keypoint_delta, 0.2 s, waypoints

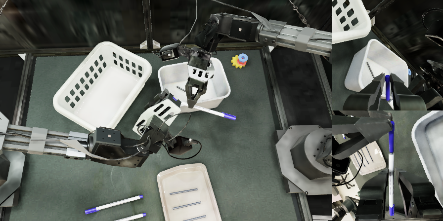R 73 639 297, -25 82 -52, 24 57 78, 8. L 2 623 317, 27 49 83, 61 -75 24, 7. Camera 796, 1 92 40, 100 -1 0

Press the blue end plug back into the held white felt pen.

R500500500502504506498495494 L503501498497504498505495501
